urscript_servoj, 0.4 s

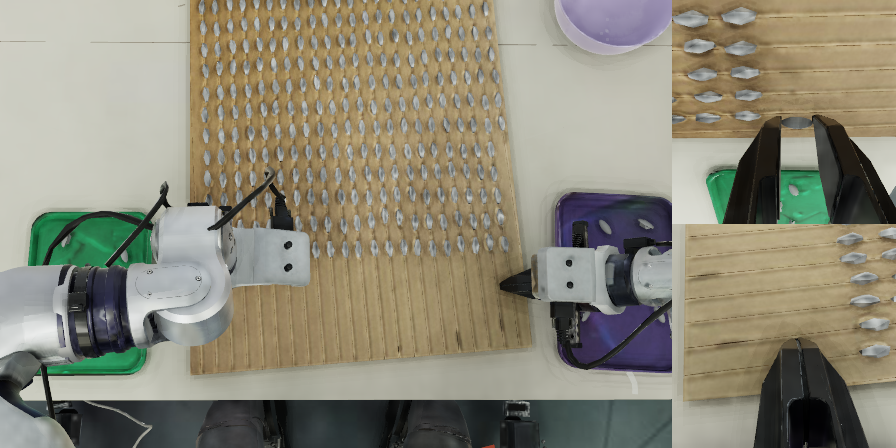R joints -26 -61 27 20 21 -14 74, 243 -181 17, 2 72 -69, 100 -1 2, 0. L joints -79 51 -75 -28 -10 86 -68, 243 121 41, -3 3 -100, -100 -6 3, 17. Camera 146 12 721, 22 -1 -98, 2 -100 1
servoj([-0.4621, -1.0693, 0.4787, 0.3508, 0.3751, -0.2490, 1.2971]) # right
rq_move(255) # right
servoj([-1.3722, 0.8871, -1.3160, -0.4825, -0.1748, 1.4933, -1.1946]) # left
rq_move(202) # left

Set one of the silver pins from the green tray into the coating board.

servoj([-0.4516, -1.0632, 0.4945, 0.3491, 0.3590, -0.2315, 1.2840]) # right
servoj([-1.3471, 0.8991, -1.3172, -0.4737, -0.1560, 1.4747, -1.1734]) # left
rq_move(244) # left
